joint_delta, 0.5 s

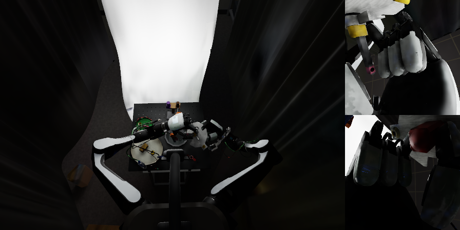R joints -64 -59 76 -12 83 40, 351 -138 212, -36 77 53, -91 -42 -1, 26, tips 40 97 68, 43 48 76, 23 76 1, 39 72 -12, 53 71 -25. L joints 26 -77 70 33 -65 15, 339 -107 239, -67 -70 -27, 28 -57 77, 31, tips 33 -102 76, 36 -48 83, 15 -76 10, 30 -76 -4, 44 -76 -15. Camera -127 35 1157, 54 -3 -84, -4 -100 1

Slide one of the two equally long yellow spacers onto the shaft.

R500500500500500500474t500500500i500500500 L497517485496502501469t501507498i500494498m500500500r500500500
